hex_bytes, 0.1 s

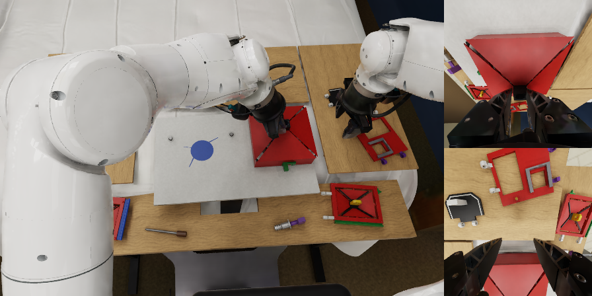R 309 626 378, 1 100 0, 7 0 -100, 58. L 157 609 370, 51 86 4, -7 -1 100, 24. Camera 735, 0 90 44, 100 0 0

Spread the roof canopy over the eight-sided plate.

8008008008008008004C6821804836800800800FFF
